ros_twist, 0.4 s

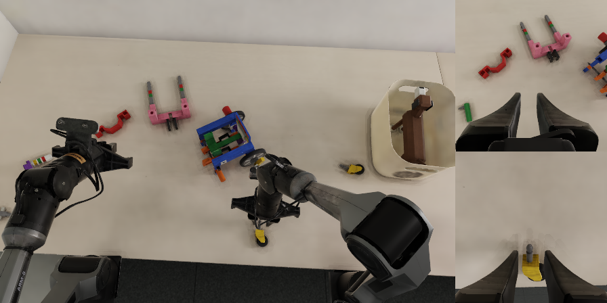R 150 -81 34, -25 2 -97, -8 -100 0, 26. L 262 281 201, 62 -6 -78, -10 -99 0, 17. Camera -3 0 878, 37 2 -93, 6 -100 0

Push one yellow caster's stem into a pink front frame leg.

right_twist: {linear: {x: -0.008, y: -0.001, z: -0.025}, angular: {x: 0.00, y: 0.00, z: 0.00}}
right_gripper: {position: 0.026}
left_twist: {linear: {x: 0.000, y: 0.000, z: 0.000}, angular: {x: 0.00, y: 0.00, z: 0.00}}
left_gripper: {position: 0.017}
